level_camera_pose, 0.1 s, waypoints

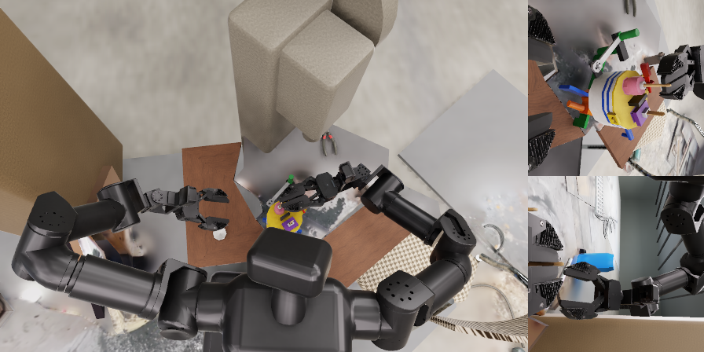R 74 1067 280, -93 -2 -35, -35 -1 94, 4. L -107 1120 265, 82 58 3, 4 -1 -100, 55. Camera 1302, 1 95 32, 100 -1 0
R518767320407498465465499594004 L473780316582558503504499400055

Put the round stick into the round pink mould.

R518769320407497464464499593000
